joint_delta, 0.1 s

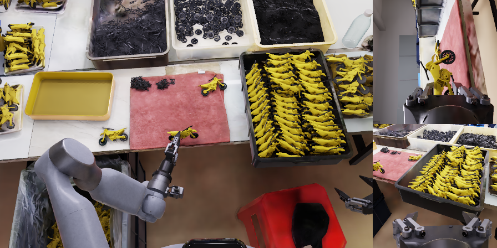R joints -132 50 108 122 50 -35 -55, 295 -447 207, 74 31 -59, 39 -92 0, 90. L joints 156 63 -60 -107 -47 35 -79, 540 68 50, 93 -32 -15, -15 4 -99, 36. Camera 21 28 1145, 46 1 -89, -2 -100 -2

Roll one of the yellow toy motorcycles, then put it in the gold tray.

L469473511484483469522464
